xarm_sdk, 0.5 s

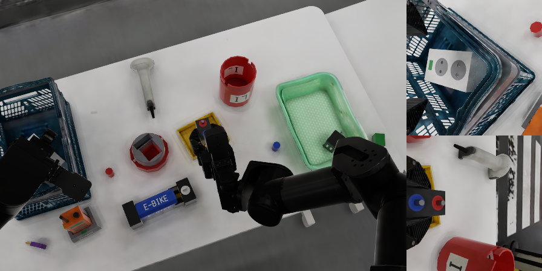R 535 -174 69, 83 -6 -55, -6 -100 2, 36. L 585 243 158, 42 20 -88, -60 79 -11, 85. Camera 129 -21 1166, 34 -12 -93, -34 -94 0
right.set_servo_cartesian([534.8, -174.4, 68.8, 177.9, -56.8, -1.5])
right.set_gripper_position(298)
left.set_servo_cartesian([585.3, 243.1, 157.9, -173.0, 27.0, -139.8])
left.set_gripper_position(707)

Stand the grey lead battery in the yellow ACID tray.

right.set_servo_cartesian([542.3, -171.9, 30.7, 180.3, -59.9, -5.7])
right.set_gripper_position(0)
left.set_servo_cartesian([585.4, 243.1, 158.0, -173.0, 27.0, -139.9])
left.set_gripper_position(712)
